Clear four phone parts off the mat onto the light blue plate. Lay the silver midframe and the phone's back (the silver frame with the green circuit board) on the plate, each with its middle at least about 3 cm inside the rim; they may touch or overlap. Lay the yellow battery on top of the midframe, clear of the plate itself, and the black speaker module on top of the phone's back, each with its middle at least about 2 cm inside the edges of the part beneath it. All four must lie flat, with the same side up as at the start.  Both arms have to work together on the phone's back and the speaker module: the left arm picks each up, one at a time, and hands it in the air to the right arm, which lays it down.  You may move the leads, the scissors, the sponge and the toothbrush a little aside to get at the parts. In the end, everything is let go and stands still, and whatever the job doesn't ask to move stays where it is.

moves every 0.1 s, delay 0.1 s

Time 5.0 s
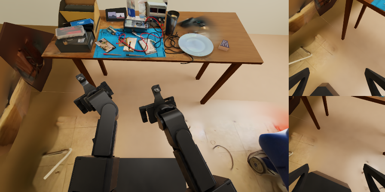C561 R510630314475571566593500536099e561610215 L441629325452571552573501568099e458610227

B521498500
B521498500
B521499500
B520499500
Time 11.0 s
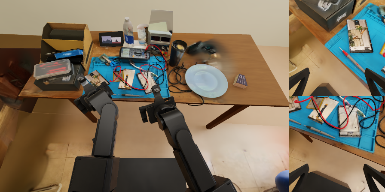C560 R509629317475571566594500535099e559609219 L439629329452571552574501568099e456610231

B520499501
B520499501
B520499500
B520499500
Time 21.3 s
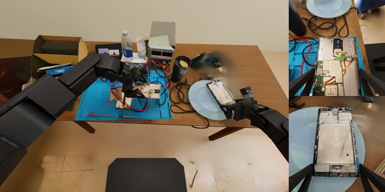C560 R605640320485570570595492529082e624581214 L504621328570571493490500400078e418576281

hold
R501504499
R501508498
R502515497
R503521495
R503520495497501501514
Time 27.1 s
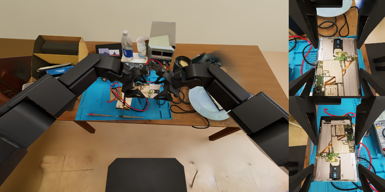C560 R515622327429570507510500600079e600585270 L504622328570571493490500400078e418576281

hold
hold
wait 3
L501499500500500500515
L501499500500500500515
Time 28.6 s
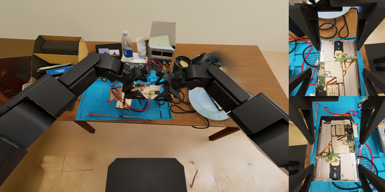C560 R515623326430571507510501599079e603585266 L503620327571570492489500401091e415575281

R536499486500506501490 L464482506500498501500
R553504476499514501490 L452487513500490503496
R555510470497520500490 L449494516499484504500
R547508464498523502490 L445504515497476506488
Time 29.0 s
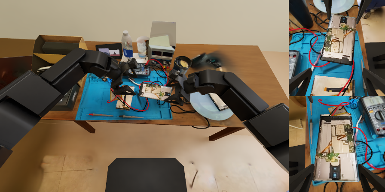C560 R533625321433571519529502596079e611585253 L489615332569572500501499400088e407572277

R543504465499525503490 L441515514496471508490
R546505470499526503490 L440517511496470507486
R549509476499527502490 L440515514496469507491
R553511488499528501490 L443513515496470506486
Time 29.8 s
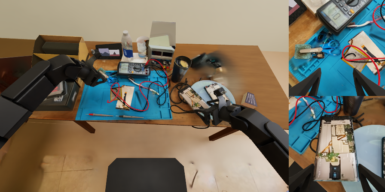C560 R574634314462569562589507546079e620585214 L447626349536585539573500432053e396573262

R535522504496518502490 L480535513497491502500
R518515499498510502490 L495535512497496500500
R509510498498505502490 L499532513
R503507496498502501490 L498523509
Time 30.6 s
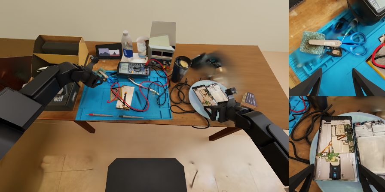C560 R583638316472570566595509531079e618586212 L442640355531586540579501438053e401575267

R501505496 L502504500
R501503497 L502504500
L501504500
L501503500
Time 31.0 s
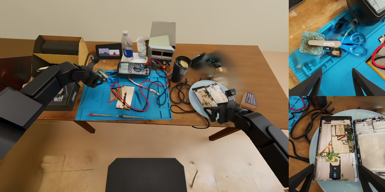C560 R583639315472570566595510530079e617587211 L442641355531586540579501438053e401575267

L500502500
hold
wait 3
R500504500 L500505503
R499507501 L500509506500501500500
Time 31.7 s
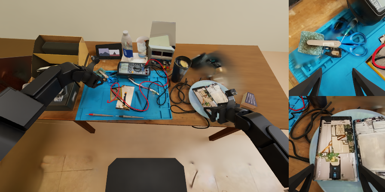C560 R583639315472570566595510530079e617587211 L442641356531586540578501438053e402575268

R500515500 L500512507
R500519501 L498513507499501500500
R499516501 L498514506
R499510502 L497514507
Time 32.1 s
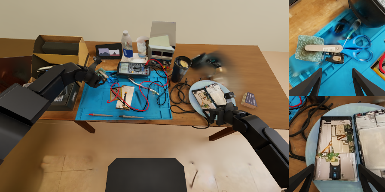C560 R583645314472570565595512528079e616588211 L443645359532586540577501436053e405575272

R499503504 L498509503
R499503503 L498505500
R499503503 L498501499
R499503503
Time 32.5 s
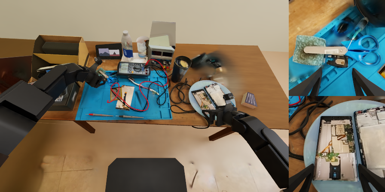C560 R583645314472570566595511529079e616588211 L442648360532586539577500437053e407574274

R499503503
R499503503
R499502502
R499501501
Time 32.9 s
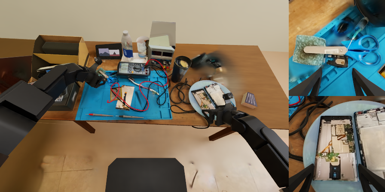C560 R583645315472570566595511529079e616588212 L442648360532586539577500436053e407574274

R499501501
R499501501500500500514 L501501502
R499501500500500500506 L503502505
R500497499 L506502508
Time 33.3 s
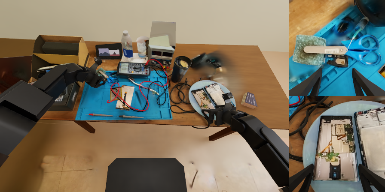C560 R583646315471570566595511530086e616588212 L442648360531587539578500437053e407574275

R501492498 L511501509
R502481496 L509502505
R503470495 L504504502
R504470495 L500505500
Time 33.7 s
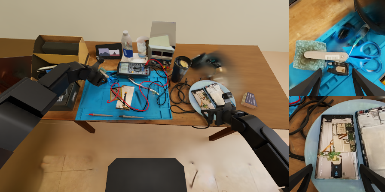C560 R582641314472571565595512529085e616588211 L444648363532586539577500437053e409574277

R506476496 L501505500
R505485497 L502504500
R504490497 L503504500
R504492498 L503504500
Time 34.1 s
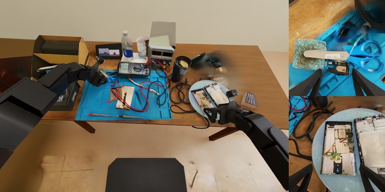C560 R583638314472570565595511529085e617586209 L444649363532586539577500436053e409574277

R505492498 L503504500
R505492498 L502504500
R505492498 L502504500
R503495499 L502504499
R501497500 L502504499
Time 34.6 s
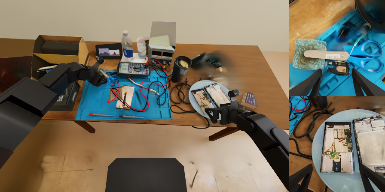C560 R584637313472570566595510530085e618586209 L444649363532586539577500436053e409574277

L502504499
L502504499
L502504499
L502504499
L502504499
L502504499499500500478
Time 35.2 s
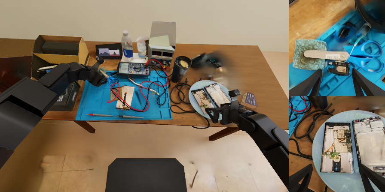C560 R584636313472570566595510530085e618585209 L444649363532586539577500436053e410574277

L502504499499500500478
L501502499500500500488
L501502498499500500494
L501501498500500500494
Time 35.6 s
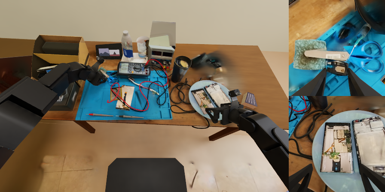C560 R584636313472570566595510530085e618585209 L444649363532586539577500436038e410574278

L501501498500500500494
L501500499500500500504
L502501498
R478493504501488500493 L500497498
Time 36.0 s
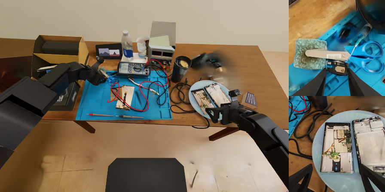C560 R584636313472570566595510530085e619585210 L444649363532586539577500436038e410574277

R456486509503476501493 L498494498501501499500
R445479518505470501490 L493493493
R446475525507471501494 L488491488
R449479523506472500490 L486479487
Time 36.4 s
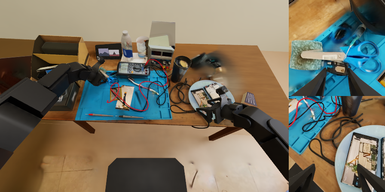C560 R563629316447566553576509564072e621584221 L444648360533586538576500435038e407574275

R450485519504472499494 L491466490
R450484520504471500491 L503451496503501499500
R448483522504472501494 L510444497504502498500
R444483523504473501490 L522452492505509496500
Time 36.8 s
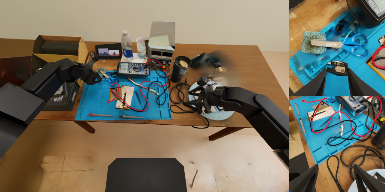C560 R544622320429564530542504591060e618583242 L443634357532587537577499436038e401574269

R441484520504473502494 L529462486505514495500
R443491519503480501494 L542478478505520492500
R447499519502486500500 L553487473506525490500
R451508510500492500500 L557495469504527490500
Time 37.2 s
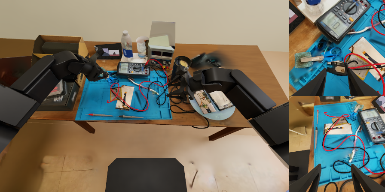C560 R523617324422562509511500599052e608584262 L459624349550580532557498418038e400573268

R456511510 L562496468504529489500
R469509506 L568496470505530489500
R478503506 L567494474505529489500
R487500507 L559493478504526490500
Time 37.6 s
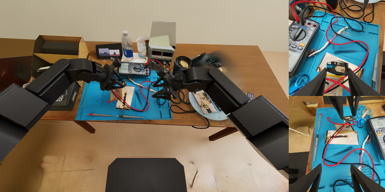C560 R511621325422562507510502599052e599587267 L487622333574567507511498401038e407576273

R488499507 L552497480504523491500
R488498506 L537498486502516494500
R489498506 L525498492500509496500
R492498507 L509497500501504498500
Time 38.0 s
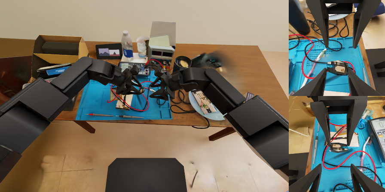C560 R509622325421562507510502599052e598587268 L501621327579561492490501400038e414577278

R494498507 L501500503
R494497506 L500500503
R494497506 L500499502
R494497506 L500499502
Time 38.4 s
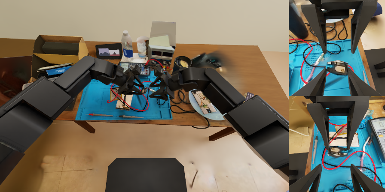C560 R509622326422562507510502600052e597587268 L501622327579561492489501401038e415577279

R495498505 L500499502
R497500502 L500499502
hold
hold
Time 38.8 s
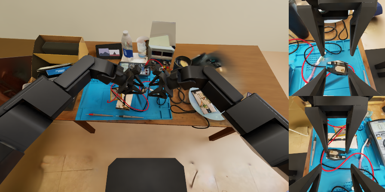C560 R508621327422562507510501600052e596587270 L501621328579561492490501401038e416577279

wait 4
R495502501501501500500
R490504501
R487502498500501501500
R489504498500501501500
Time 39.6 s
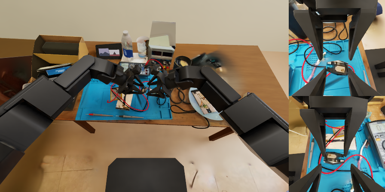C560 R504621329422562510511499599052e594587270 L501621328579561492489501401038e416577279

R495504497
R498504496
R501504496
R501504496
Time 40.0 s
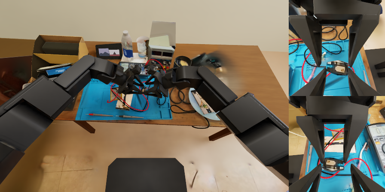C560 R503621329422561510511498599052e593588271 L501621328579561492489501401038e416577279

R501504496499500500479
R501504496499500500479
R501503497499501500489
R502503498499501500494 L501500498
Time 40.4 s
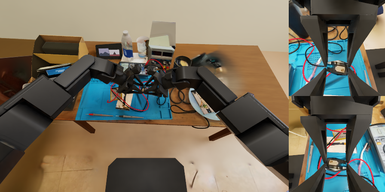C560 R503621328422561510511498599037e593588270 L501621328579562493490501401038e416577279

R502503498500501500494 L501500498
R502502499500501500494 L501499498
R502502499500500500504
R501502500
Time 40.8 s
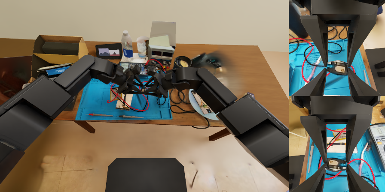C560 R503622328421561510512499599037e593588270 L501622328578562492489501401038e416577279

hold
R501502500
hold
hold
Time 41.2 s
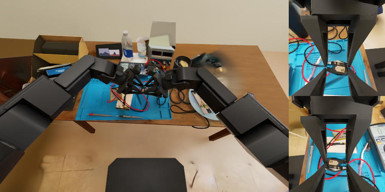C560 R503622328421561510512499599037e593588270 L501622328578562492490501401038e416577279

L501500499500500499514
L501500499500500499511
L500500499500500500508
hold
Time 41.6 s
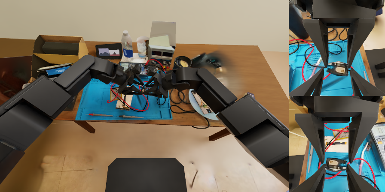C560 R503622328421561510511499599037e593588270 L502621328579561492489502401047e416577279

L498503501
L498503501
L493501502
L489499502
R519499494500503500500 L477495505
